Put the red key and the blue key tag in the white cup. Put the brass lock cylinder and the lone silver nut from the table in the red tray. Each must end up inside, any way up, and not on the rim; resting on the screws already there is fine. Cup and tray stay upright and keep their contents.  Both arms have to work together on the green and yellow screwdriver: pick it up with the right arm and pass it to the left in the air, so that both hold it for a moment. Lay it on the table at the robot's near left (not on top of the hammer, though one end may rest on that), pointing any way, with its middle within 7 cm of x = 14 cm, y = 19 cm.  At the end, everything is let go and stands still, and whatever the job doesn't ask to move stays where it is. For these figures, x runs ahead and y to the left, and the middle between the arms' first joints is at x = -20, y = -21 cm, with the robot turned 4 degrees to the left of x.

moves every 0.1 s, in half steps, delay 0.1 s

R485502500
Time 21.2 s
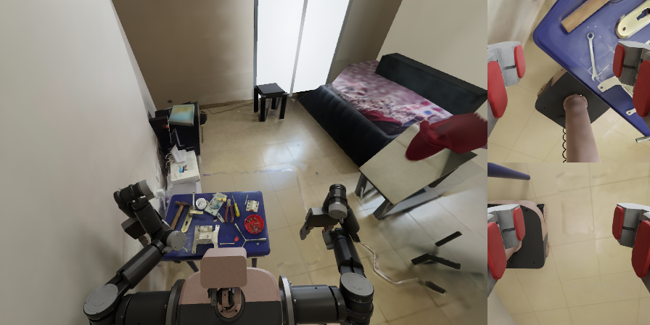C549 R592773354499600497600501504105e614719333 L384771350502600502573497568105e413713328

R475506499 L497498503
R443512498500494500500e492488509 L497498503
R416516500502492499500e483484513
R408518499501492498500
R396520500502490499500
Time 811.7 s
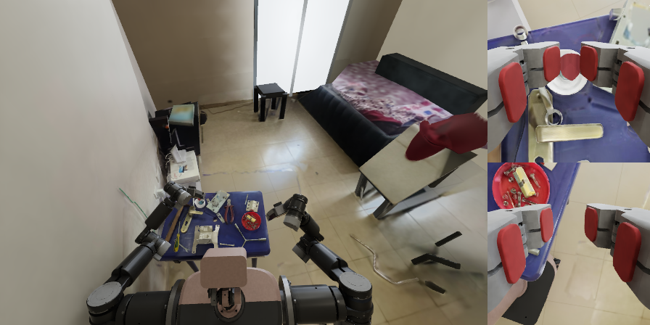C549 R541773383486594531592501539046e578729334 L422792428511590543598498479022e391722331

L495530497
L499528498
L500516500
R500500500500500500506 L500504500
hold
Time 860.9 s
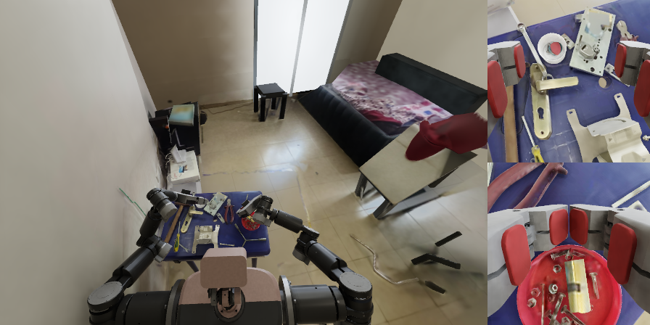C549 R493803408467588534572500570009e573726335 L425765407515587547596499470106e391725330

R500506500
R501506498
R501506498
R500506500
R500504500
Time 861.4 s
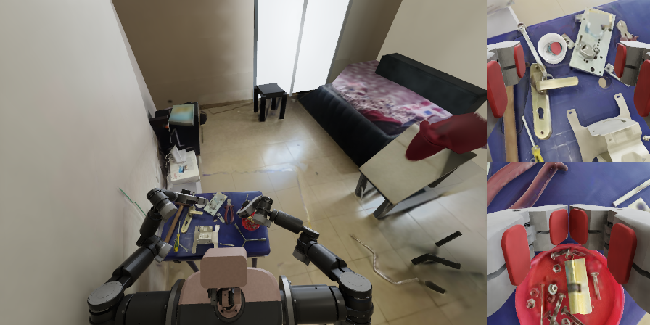C549 R493804408467588534572500570009e573726335 L425765407515587547596499470106e391725330

R500506500
R500506500
R499506498
R499504498
hold
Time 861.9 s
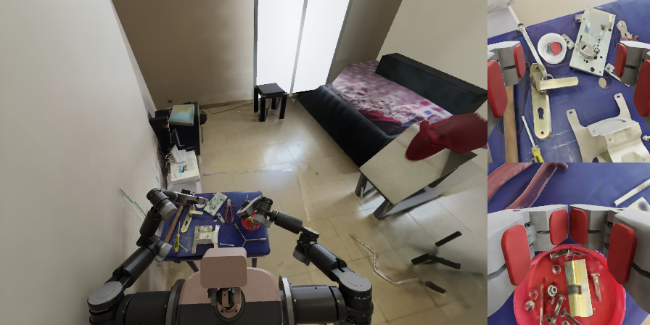C549 R493805408467588534572500570009e573727335 L425765407515587547596499470106e391725330

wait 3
R502500499
R503500497
R503500497
R503502497
R503500497
R503500497
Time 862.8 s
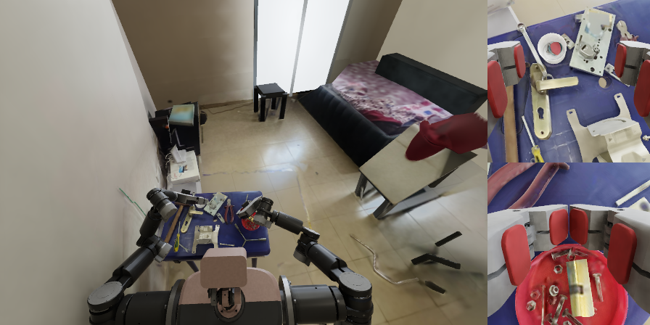C549 R493805407466588534571501570009e573727334 L425765407515587547596499470106e391725330

R503500497
R503500497
R503500497
R503500497
R505502496
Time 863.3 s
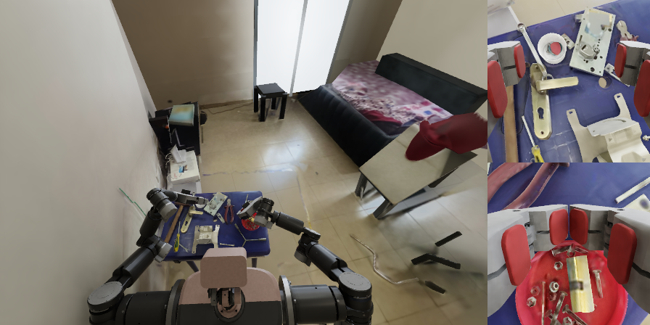C549 R493805406466588534571501570009e575728334 L425765407515587547596499470106e391725330

R503500495
R503500495
R503500497
R504500499
R503500497e494508495
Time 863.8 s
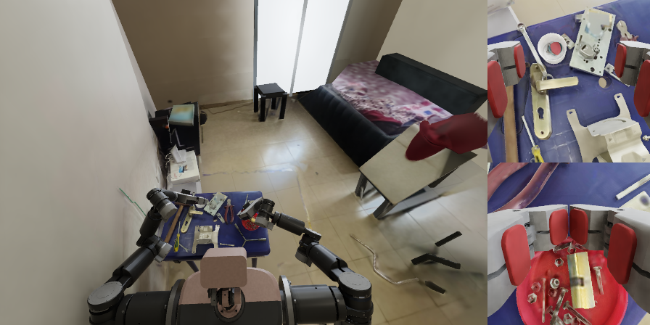C549 R494805405466588534571501570009e575730334 L425765407515587547596499470106e391725330

R503500497e496510493
R501500496
R503502495
R505502494
R505500496
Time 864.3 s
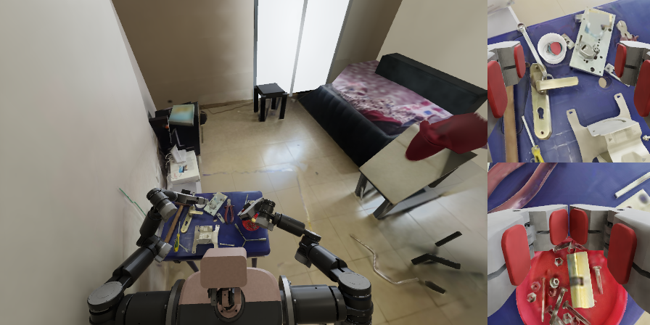C549 R495805405466587534571500570009e576731333 L425765407515587547596499470106e391725330

R503500497
R503502497
R503500497
R505500496
R505502496
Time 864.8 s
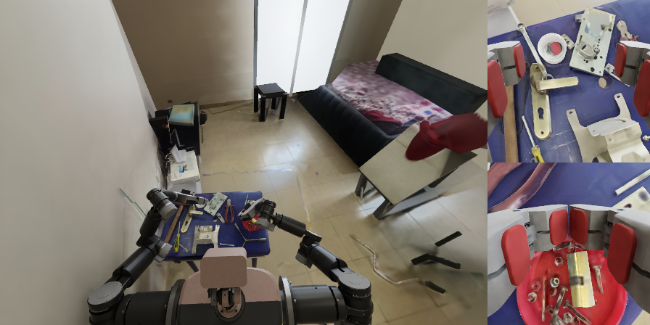C549 R495804404466587534571500570009e577732333 L425765407515587547596499470106e391725330

R503502497
R503500497
R503500497
R505502496
R505500496
